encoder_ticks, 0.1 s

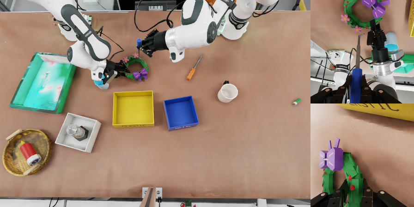R joints 12 19 27 -142 84 153 -69, 323 -158 38, -13 62 -78, 41 -68 -61, 30. L joints -51 6 2 -120 -71 130 -79, 323 -47 307, -28 -75 -60, 96 -26 -11, 20. Camera 860 33 1039, -32 -1 -95, 0 100 -1
2181,2259,2359,429,3000,3791,1263,30,1463,2121,2074,682,1243,3532,1148,20

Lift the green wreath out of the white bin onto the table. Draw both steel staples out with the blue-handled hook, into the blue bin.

2181,2259,2359,429,3000,3791,1263,0,1471,2136,2066,689,1237,3538,1161,0
